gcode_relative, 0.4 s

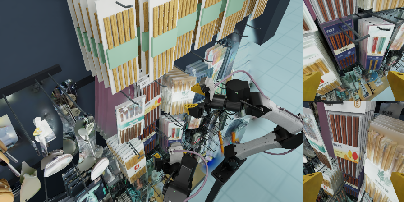R 224 -94 1248, 89 41 -19, 43 -90 4, 94. L 180 52 1031, 82 -43 -37, -48 -87 -5, 94. Camera -123 422 1876, 51 -45 -73, -66 -75 0

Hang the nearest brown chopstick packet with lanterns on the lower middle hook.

T1 G91 G1 X-0.9 Y14.5 Z14.5 A2.7 B-3.4 C0.8 S94.0
T2 G91 G1 X-7.6 Y-7.5 Z-12.2 A-3.7 B-3.6 C0.8 S94.0
